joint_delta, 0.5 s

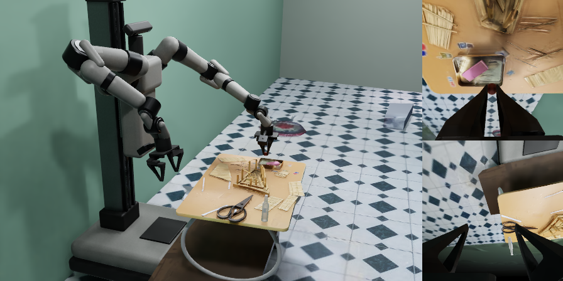R joints -32 113 -51 -141 -62 -34 -32, 270 -311 164, 17 -2 -99, 15 99 1, 89. L joints -41 48 -53 -89 -19 30 -68, 480 272 58, 0 0 -100, -100 -7 0, 16. Camera 932 -1644 829, -33 88 -34, 94 35 0

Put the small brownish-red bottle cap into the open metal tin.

L527462511556476479519485
